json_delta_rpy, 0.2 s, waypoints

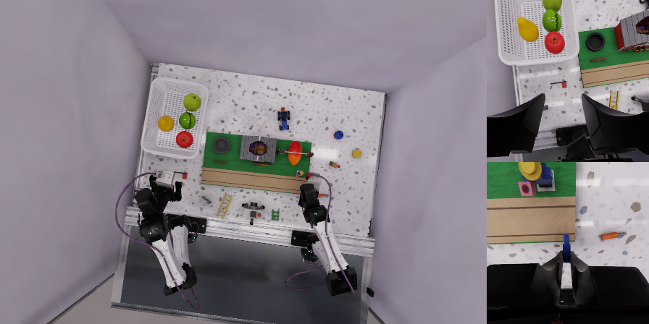R 202 -231 53, 37 -2 -93, 0 -100 2, 11. L 205 338 238, 75 -9 -66, -12 -99 0, 67. Camera 274 52 1429, 4 1 -100, 13 -99 -1

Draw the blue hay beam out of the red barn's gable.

{"right": {"position": {"x": 3.5, "y": 4.6, "z": -5.2}, "rotation": {"roll": 1.4, "pitch": 0.7, "yaw": 1.5}, "grip": 0.00}, "left": {"position": {"x": 0.0, "y": 0.1, "z": 0.2}, "rotation": {"roll": 0.1, "pitch": 0.0, "yaw": 0.0}, "grip": 0.77}}
